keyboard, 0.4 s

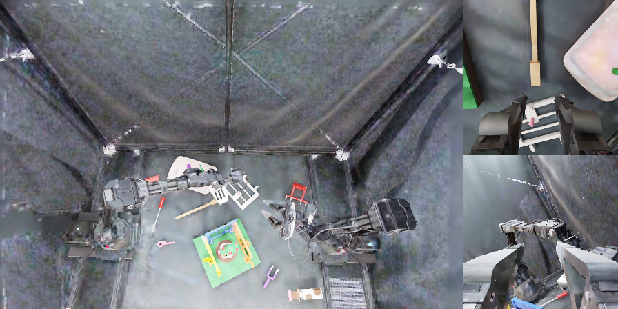R 148 952 258, -82 -42 39, 22 40 89, 37. L -30 1164 375, 6 100 4, -39 -1 92, 37. Camera 1249, 3 90 44, 100 -3 0

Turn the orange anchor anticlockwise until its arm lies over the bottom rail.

R> a12 f50 s21 k1 e1 l11 L> a1 f28 s8 k2 j3
